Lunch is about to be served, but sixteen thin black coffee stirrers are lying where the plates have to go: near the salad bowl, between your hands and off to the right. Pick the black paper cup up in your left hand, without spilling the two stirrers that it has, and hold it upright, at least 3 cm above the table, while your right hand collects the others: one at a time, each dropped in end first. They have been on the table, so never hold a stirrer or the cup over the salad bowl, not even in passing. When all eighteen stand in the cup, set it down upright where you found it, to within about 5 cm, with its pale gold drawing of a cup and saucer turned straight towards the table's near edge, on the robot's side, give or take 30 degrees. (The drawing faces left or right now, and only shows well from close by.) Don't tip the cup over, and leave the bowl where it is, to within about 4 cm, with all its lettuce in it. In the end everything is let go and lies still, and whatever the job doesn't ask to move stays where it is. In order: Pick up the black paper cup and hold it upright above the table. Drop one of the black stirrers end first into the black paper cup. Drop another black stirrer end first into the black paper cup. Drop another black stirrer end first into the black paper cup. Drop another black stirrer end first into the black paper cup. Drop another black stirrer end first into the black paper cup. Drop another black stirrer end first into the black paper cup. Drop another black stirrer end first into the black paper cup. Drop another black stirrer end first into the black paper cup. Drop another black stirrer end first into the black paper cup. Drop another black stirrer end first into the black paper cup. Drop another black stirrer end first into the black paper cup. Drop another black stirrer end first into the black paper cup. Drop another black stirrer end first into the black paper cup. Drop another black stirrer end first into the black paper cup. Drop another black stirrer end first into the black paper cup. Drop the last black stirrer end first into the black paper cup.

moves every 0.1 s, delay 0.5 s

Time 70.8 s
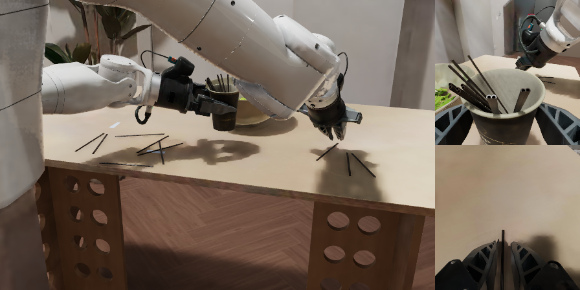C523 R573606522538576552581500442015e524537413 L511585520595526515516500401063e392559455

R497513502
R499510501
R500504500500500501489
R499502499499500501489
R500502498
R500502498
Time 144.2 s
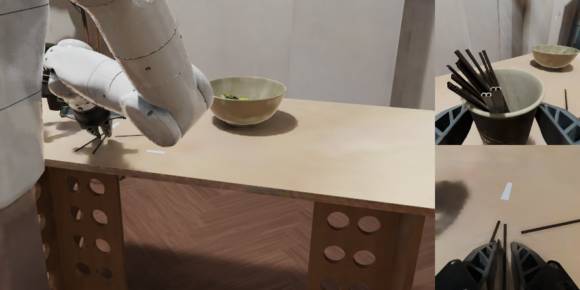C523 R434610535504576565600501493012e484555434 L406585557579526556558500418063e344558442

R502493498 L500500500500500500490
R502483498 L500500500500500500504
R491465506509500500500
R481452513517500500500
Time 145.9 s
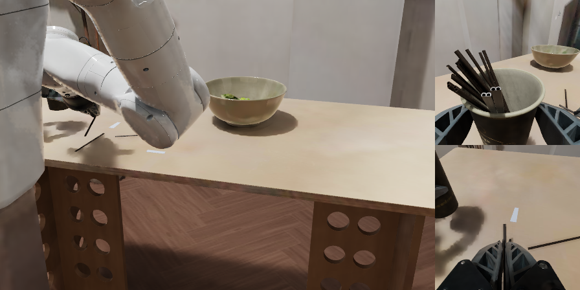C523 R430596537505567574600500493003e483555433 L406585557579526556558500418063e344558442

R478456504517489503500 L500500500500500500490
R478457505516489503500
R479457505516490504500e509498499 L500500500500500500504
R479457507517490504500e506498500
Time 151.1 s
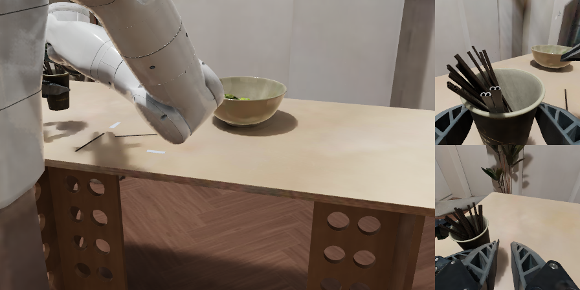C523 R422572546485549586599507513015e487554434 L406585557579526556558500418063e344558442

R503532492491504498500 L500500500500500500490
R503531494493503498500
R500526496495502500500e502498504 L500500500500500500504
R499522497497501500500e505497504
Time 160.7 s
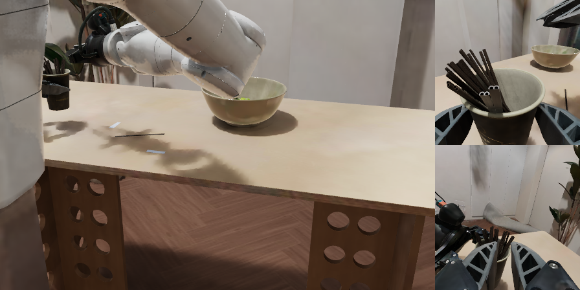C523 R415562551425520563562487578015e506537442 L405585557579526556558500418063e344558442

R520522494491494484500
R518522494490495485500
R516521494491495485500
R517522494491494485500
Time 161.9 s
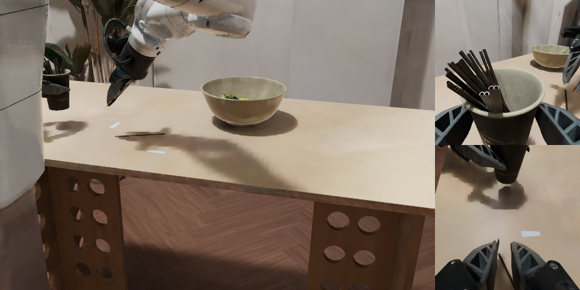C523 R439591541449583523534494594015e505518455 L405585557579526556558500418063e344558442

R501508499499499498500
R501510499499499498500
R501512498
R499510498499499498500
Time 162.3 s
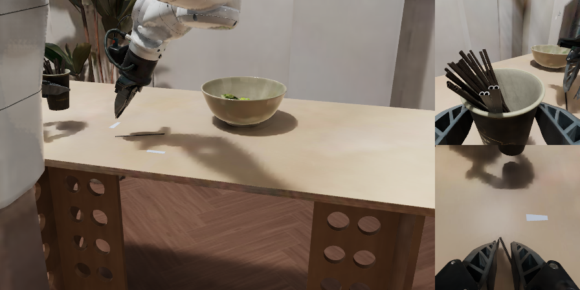C523 R444598539458590515530498595015e500516459 L405585557579526556558500418063e344558442

R500510498
R499509498499499498500
R501509498
R499507498499499499500
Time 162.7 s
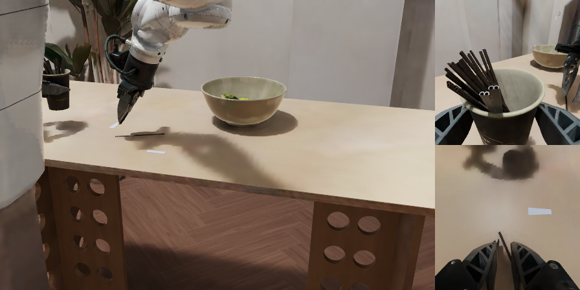C523 R445601539461591512529499596015e496517460 L405585557579526556558500418063e344558442

R499505498
R498503498
R499502499
R499502499
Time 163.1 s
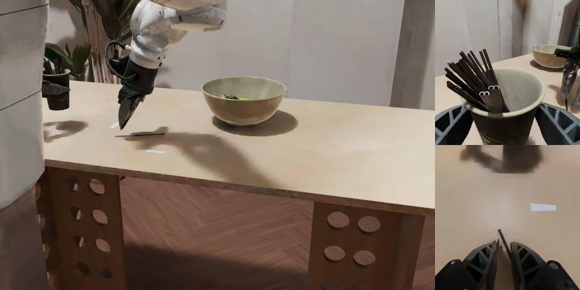C523 R445604539463592511528500596015e494517461 L405585557579526556558500418063e344558442

R499502499
R499502498
hold
hold
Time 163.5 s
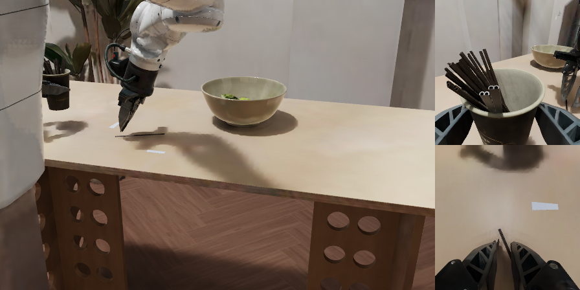C523 R445606539463592511528500596015e493518461 L405585557579526556558500418063e344558442

hold
hold
R502506500
R503512500
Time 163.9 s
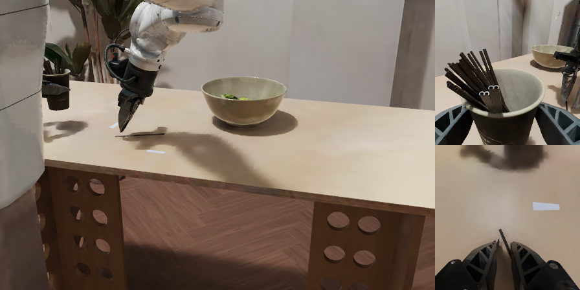C523 R445606538463592510527500596015e493518461 L405585557579526556558500418063e344558442

R501513500
R498510500
R498504500500499500490
R499503499499500500489
R500503498499500499495
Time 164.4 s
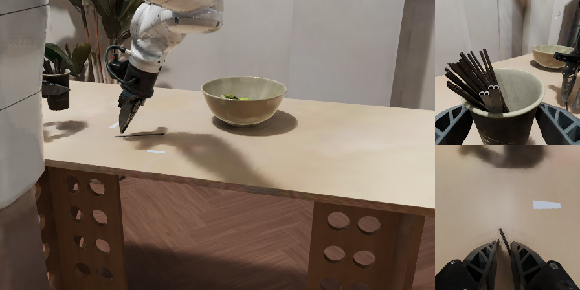C523 R446607538464593510527500596015e493518461 L405585557579526556558500418063e344558442

R500502499
R500502498
R500502498
R500492499
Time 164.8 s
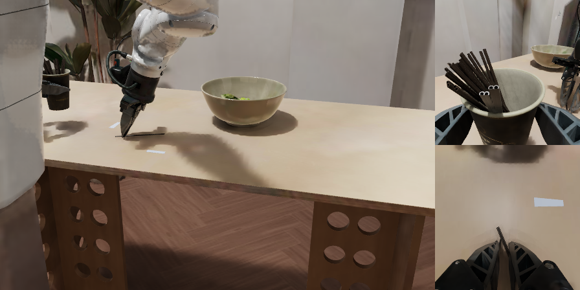C523 R446610539463592510527500596007e491520461 L405585557579526556558500418063e344558442

R501483499
R493465507503500508500
R486453513505500516500
R493469510504500511500
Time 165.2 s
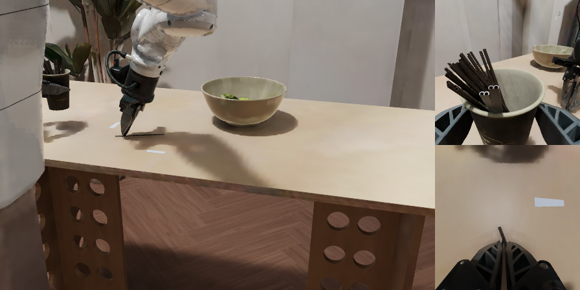C523 R446610539464593510527500596004e491519461 L405585557579526556558500418063e344558442

R500489504501500503500
R499498500
R498498501
R498498501
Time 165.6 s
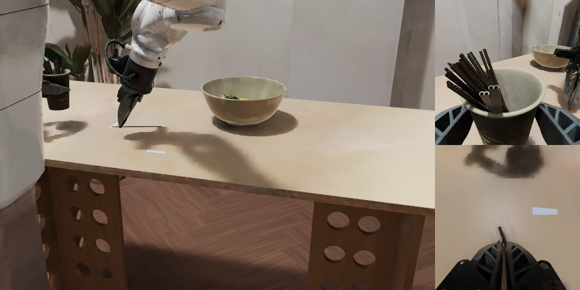C523 R443601539457590511527501596004e494517461 L405585557579526556558500418063e344558442

R498498500
hold
hold
hold
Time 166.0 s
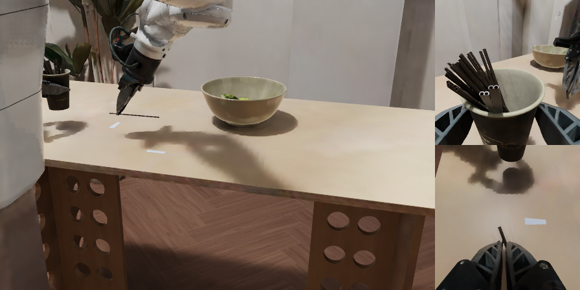C523 R443596541452587513527501596004e497516460 L405585557579526556558500418063e344558442

hold
R492485503502504508500
R484470506504508515500
R484465507504509518500
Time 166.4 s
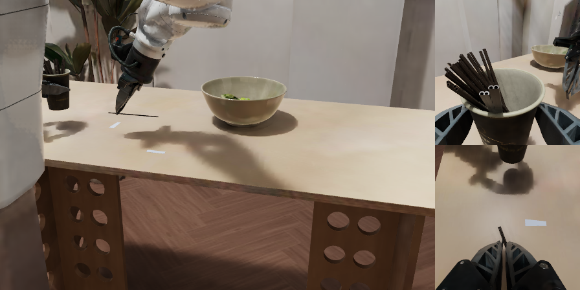C523 R442596541452587513527500596004e497516460 L405585557579526556558500418063e344558442

R483466506504509518500
R483467506504509518500
R482467505503508518500
R483468506503509517500
R482467506504509517500
R480468505504508518500
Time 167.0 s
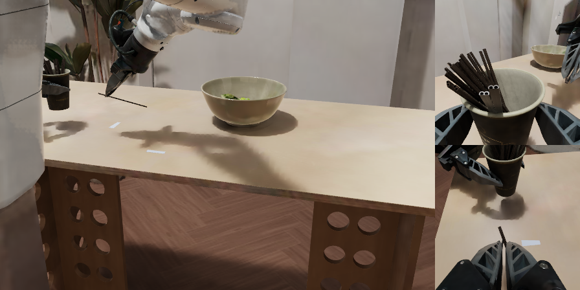C523 R436583544437574523536502593004e503518456 L405585557579526556558500418063e344558442

R479469506503508518500e496526487
R478471506503509518500e491527488
R474471505503509519500
R472473505503508518500
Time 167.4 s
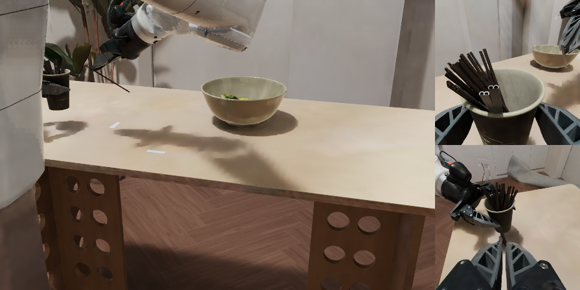C523 R428568547424555535546507588004e507524451 L405585557579526556558500418063e344558442

R471473507504508518500
R469474507504508519500
R467476507503508519500
R467485507503507518500
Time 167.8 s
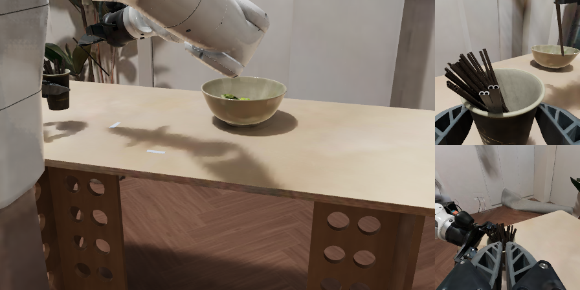C523 R420554551418532548555515582004e506532446 L405585557579526556558500418063e344558442

R468493506503507518500
R481516502501505511500
R491532497499502505500
R498526497e489510492
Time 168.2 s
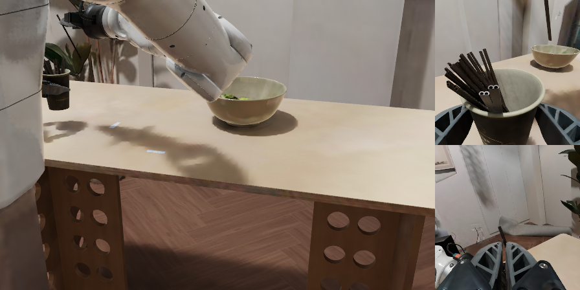C523 R409542555420507560560525576003e498541444 L405585557579526556558500418063e344558442

R499522497e491508493
R501520497
R502524498
R500516498
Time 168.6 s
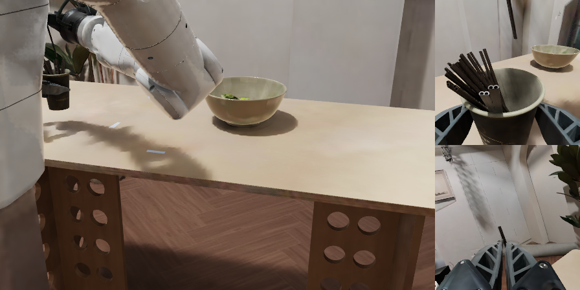C523 R400542557426489566560533573003e488548442 L405585557579526556558500418063e344558442

R499512498
R499511497
R500512497
R500510498
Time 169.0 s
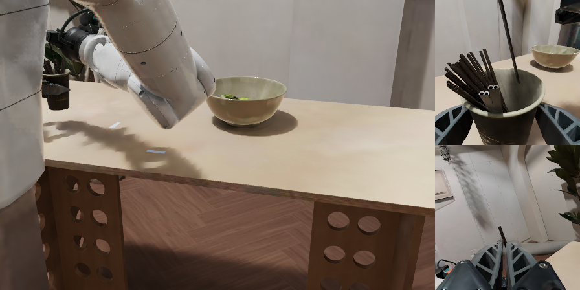C523 R401551556426489567560534572003e485550440 L405585557579526556558500418063e344558442

R500509498
R499508498
R498502498500500500512
R498496499500500500512
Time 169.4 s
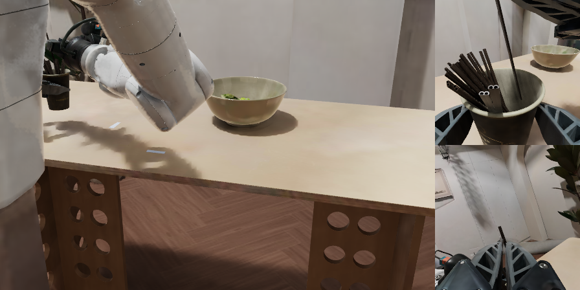C523 R401555556426489567560535572003e484551439 L405585557579526556558500418063e344558442

R498496499500500500508
hold
hold
hold
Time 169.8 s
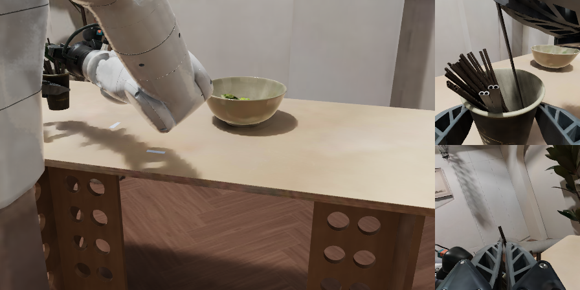C523 R402558555426489567560535572005e484551439 L405585557579526556558500418063e344558442

hold
hold
hold
R511492493
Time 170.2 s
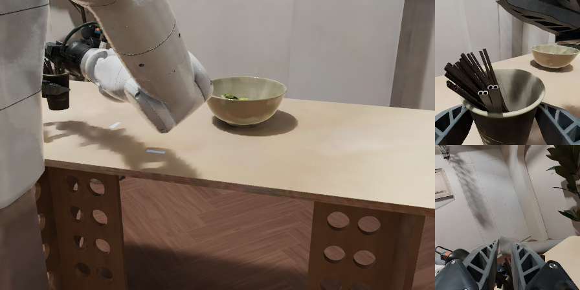C523 R401557555426489566560535572015e484551439 L405585557579526556558500418063e344558442

R521483487500501499500
R521484489
R522491489501502498500
R527494488500503497500
R533496488500504496500
R533496487500505496500
R533498487500505496500 L509501505500494500500
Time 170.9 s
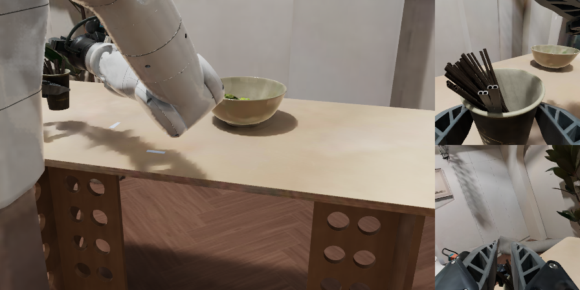C523 R406553552427490567561534572015e489552435 L405585557579526556558500418063e344558442

R532498487500504496500 L518501509500488500500
R533499488500504496500 L527501507500487499500
R533498488500505496500e516499476 L526501507500487499500
R533499488499505496500e514499476 L526500507500487499500
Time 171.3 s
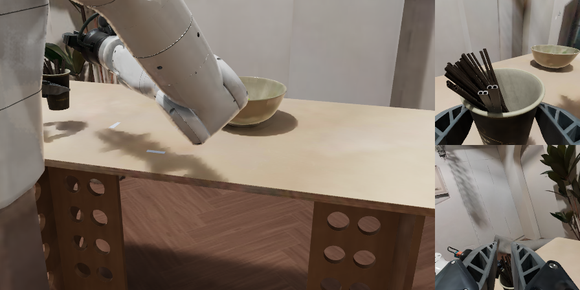C523 R416550547429493570565531569015e498552428 L405585557579526556558500418063e345559442

R532500487499505496500 L526500507500487499500
R533500487500505495500 L526499507500487499500
R533500487500505495500 L526499507500487499500
R533500488500505496500 L526498506500487499500
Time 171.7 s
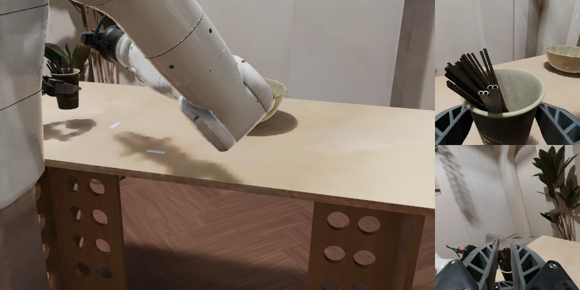C523 R429549542433496575571527565015e506551420 L411585561568526569571501429063e351562439

R532500488500504496500 L525499506500487499500
R532500488499504496500 L523500505500487499500
R533500488499505495500 L522500504500487499500
R533500488500505495500 L522500502500486499500
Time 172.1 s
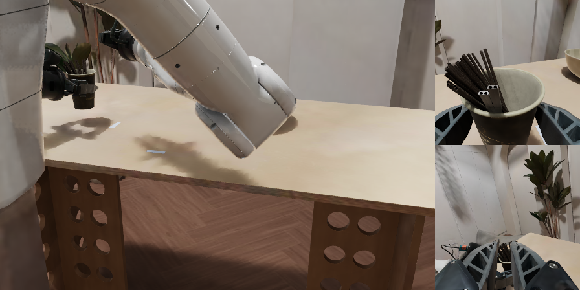C523 R442548538439501579577523559015e513549411 L420586564552526581584501445063e363565436

R533500488500505495500 L522500502500486499500
R520501492500503497500e505494486 L516500500500493499500e515497504
R519501492500503497500e504494486 L514499500500493499500
R512501494e503496491 L506500501500494500500e505499505
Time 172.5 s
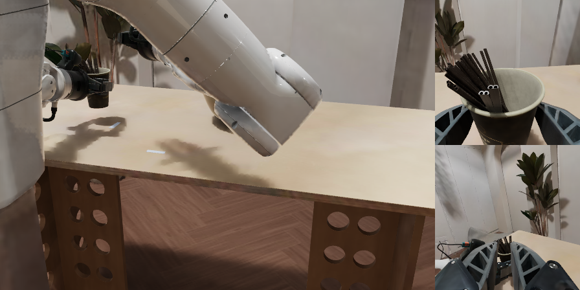C523 R455547533444504583582518554015e519545403 L428586567535526590593501464063e377566435

R519500493499503498500 L516499500500493499500
R513499495e505492492 L507499501500495501500e505498507
R507500498e503496496 L509499499e497500506
R513500495500502498500 L505499500501494500500
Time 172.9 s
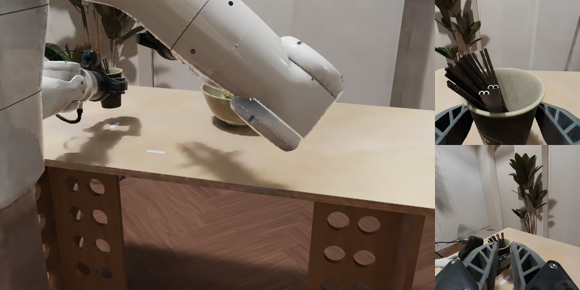C523 R466547529449507586586513549015e523540396 L434587568519526595598500480063e388564435

R513499495e505492492 L506499500501494500490e506498507
R507500497e503496496 L510499499500499499504e497500508
R513500495500502499500 L506499501500494501500
R513499496e505491493 L506499500500495501500e507497508
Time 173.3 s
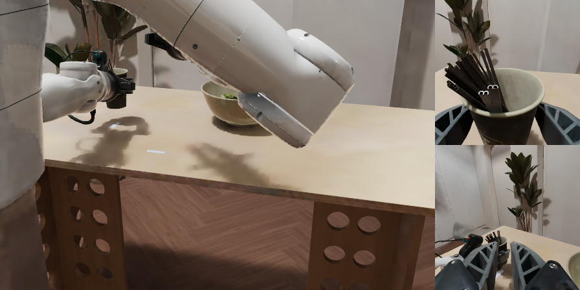C523 R471547527452509587588512547015e525537392 L437587568512527596599500488063e391563437

R520501493500503497500 L515501499500494499500
R513500494e505490492 L505502500500494500490e506496510
R520501493499502497500 L513503499500493500504
R525499490500503497500 L509506501501491501500
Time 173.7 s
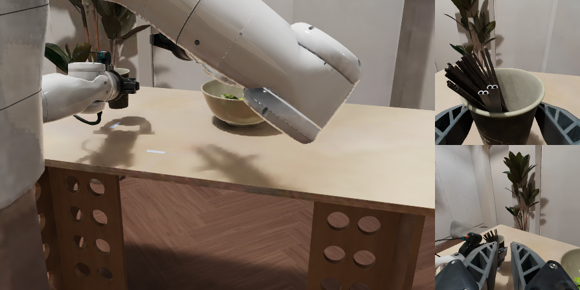C523 R475547525454510588589510545015e527535389 L438587568504526596600500496063e391563440

R529499489500504495500 L514509499500492500500
R519503492499503497500 L508507500500495500500
R515502494499502498500 L505508500e501496512
R515501494500502498500 L501509501500499500490e496498511
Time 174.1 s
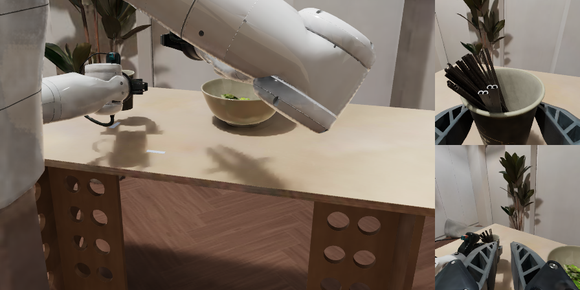C523 R482547523457511590590507542015e529530386 L440588567495526596600500505063e396561443

R514500494500502497500 L501508501
R511501495 L502506501500499500504
R509500496500501499500 L501506500
R507500497 L502503500
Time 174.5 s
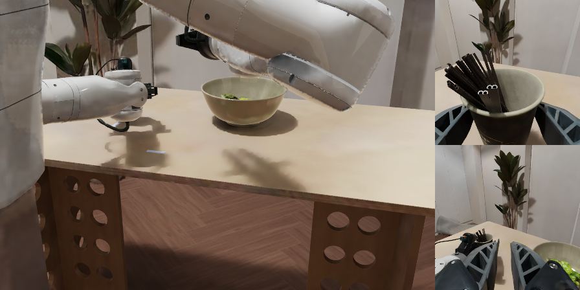C523 R491546520462513592592503538015e532523382 L444591567486526595599500515063e402557448

R503501499 L500505500e495500507
L500506500e495499508
L500504501
L501504500
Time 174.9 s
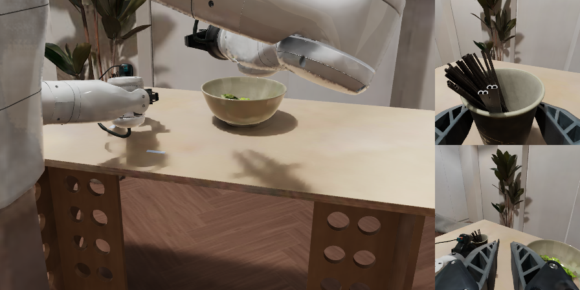C523 R496546518464514592593501536015e533518380 L444595567484526595599500516063e401557451

L501504500
L501502500
L502501500500500500490
hold
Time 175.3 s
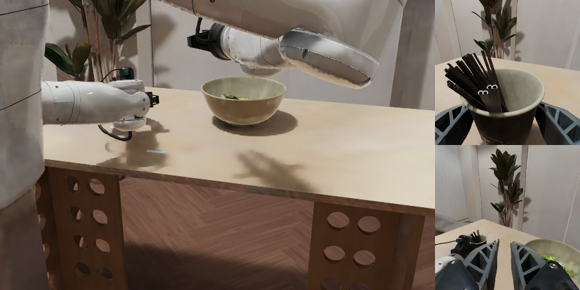C523 R497546517465514593593500536015e534517379 L444597567484526595599500516063e401556453

L501501499500501500504
hold
hold
hold
